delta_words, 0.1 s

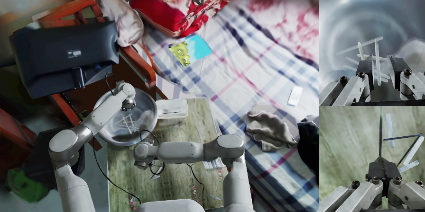R -69 1268 265, 0 100 0, 98 0 -20, 2. L -176 1207 569, -6 99 16, 94 0 33, 18. Camera 1336, 0 90 44, 100 0 0

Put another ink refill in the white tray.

R left 3 up 28 away 3 tipaway 0 close 2 L right 0 open 1
